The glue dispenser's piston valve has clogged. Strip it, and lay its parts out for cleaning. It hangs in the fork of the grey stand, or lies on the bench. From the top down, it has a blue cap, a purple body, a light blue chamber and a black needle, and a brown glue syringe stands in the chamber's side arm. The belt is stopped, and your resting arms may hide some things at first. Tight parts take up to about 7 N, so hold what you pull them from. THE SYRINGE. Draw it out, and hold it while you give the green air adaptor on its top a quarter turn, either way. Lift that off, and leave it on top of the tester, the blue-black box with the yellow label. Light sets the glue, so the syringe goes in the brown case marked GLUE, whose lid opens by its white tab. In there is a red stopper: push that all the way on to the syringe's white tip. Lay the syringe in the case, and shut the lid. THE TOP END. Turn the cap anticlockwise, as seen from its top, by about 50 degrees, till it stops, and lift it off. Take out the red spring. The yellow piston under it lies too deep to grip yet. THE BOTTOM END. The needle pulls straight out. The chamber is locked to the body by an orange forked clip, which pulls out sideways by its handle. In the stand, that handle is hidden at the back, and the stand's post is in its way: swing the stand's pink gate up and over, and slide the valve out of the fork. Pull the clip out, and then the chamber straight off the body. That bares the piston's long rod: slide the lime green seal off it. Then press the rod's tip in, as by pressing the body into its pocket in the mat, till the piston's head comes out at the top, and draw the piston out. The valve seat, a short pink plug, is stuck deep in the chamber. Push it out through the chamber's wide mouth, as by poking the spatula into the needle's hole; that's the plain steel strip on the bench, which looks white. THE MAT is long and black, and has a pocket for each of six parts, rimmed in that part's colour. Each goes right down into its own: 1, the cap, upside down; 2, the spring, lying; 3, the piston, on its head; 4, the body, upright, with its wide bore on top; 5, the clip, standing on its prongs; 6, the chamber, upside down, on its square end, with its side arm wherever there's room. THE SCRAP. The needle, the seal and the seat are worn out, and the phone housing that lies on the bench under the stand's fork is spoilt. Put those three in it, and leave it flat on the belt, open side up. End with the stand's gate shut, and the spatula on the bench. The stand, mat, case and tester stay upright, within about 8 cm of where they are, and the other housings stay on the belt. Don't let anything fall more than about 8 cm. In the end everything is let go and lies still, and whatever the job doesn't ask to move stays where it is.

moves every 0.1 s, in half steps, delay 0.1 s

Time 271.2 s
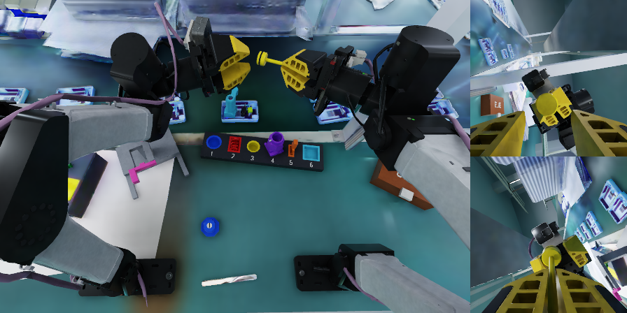C566 R522580330419515557492593464006 L507581334597489521492401487039

R489544481490506463495 L482534439522510536500
R491558481487510457495 L479542432527510542500
R497568482483514453495 L476552434527510546500
R499572482483514451495 L477570430523510548510
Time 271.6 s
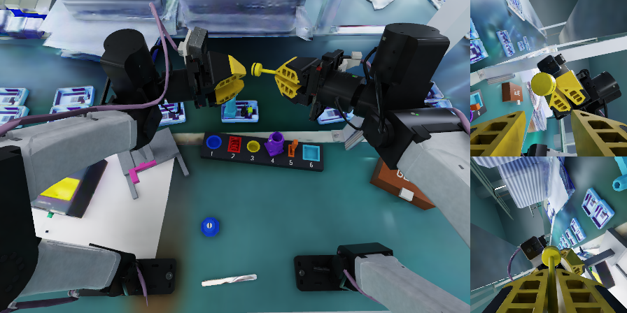C566 R519584328424530558506592461006 L505585325599503517507403478039

R503572482483516451495 L479580426519512549510
R505570484483516449495 L477578426521510550506
R507570484483518449495 L477572428523510550500
R509570487483518449495 L475566430525508550500
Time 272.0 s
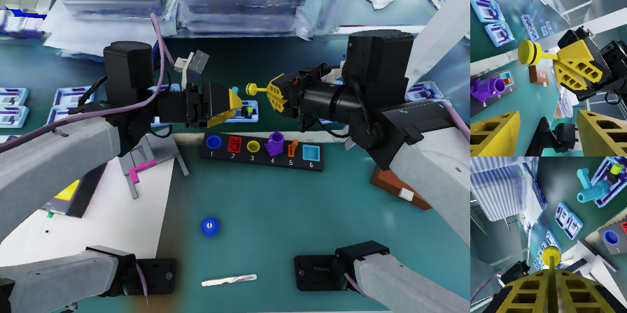C566 R516593325436550558524585453006 L502595315596524513527409469049

R513574487481518449495 L475568428525510552500
R515578487480520447495 L473570428525508552500
R517574487482520447495 L471572430524508554500
R517572487482520447495 L469570432524508554500
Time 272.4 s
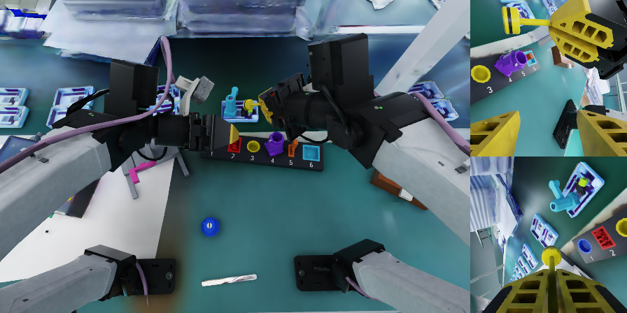C566 R514602323452567556540574446006 L500604304589544512545421457049

R519570487484522447495 L468568436525508552500
R521568485482522447495 L466566440525506552500
R521566483481522449495 L466566442525506552500
R523564484483524449495 L466564444525504552500
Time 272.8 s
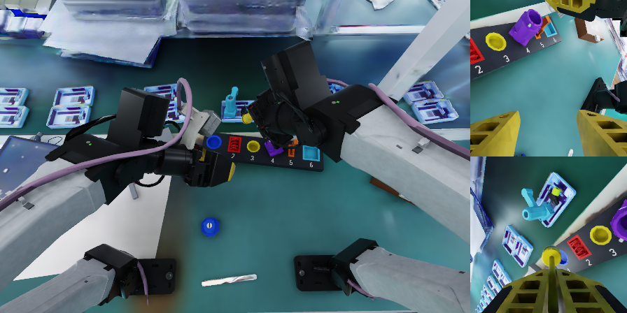C566 R512611322472580553553559439006 L497614292577562513558439446049

R525564482484524447495 L464562445525504552500
R525564480484524447495 L461564449525502552500
R527560480484522447495 L459562451525500552500
R531548480487520455495 L459558459523496550500
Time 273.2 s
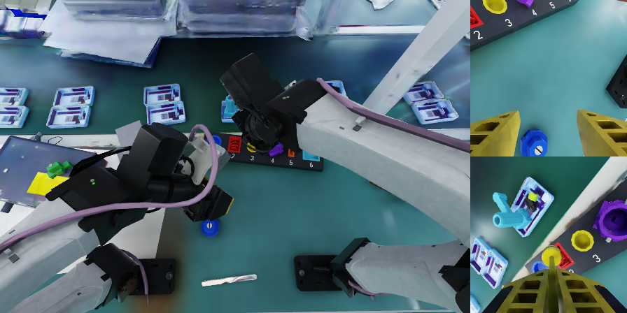C566 R510620320494588548560541432006 L494623280562577516565461435049

R535536480490518463495 L460550467521492544500
R537526480492516469495 L463540481520490537500
R533516484494512476495 L470526496514488527500
R529518486495508480495 L474518500513486521500
